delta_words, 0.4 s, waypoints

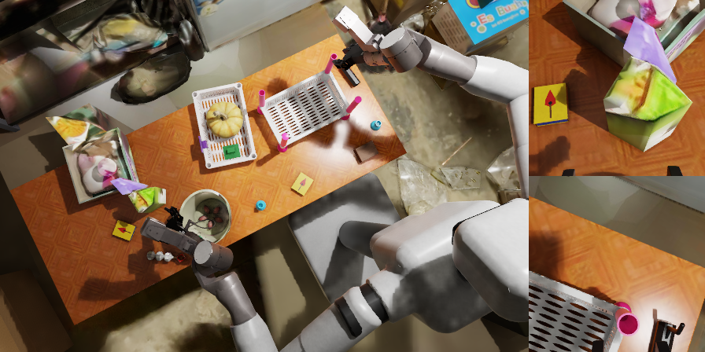R 230 1043 454, -36 88 31, 66 0 75, 39. L -307 1091 -36, -68 65 35, 46 1 89, 70. Camera 1258, 0 100 9, 100 0 0

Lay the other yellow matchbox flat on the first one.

R right 0 tipaway 0 close 1 L left 121 down 102 near 54 tipaway 1 ccw 7 open 1
